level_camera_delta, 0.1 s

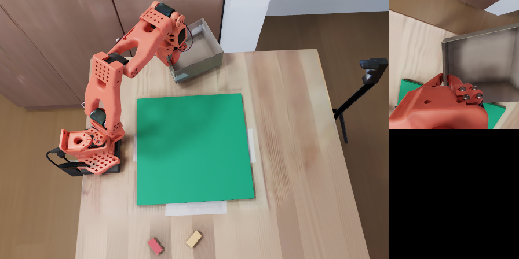R -46 600 396, 0 100 -3, 93 1 37, 3. Camera 664, 0 94 35, 100 0 0

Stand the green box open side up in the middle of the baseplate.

R501499499500500500497
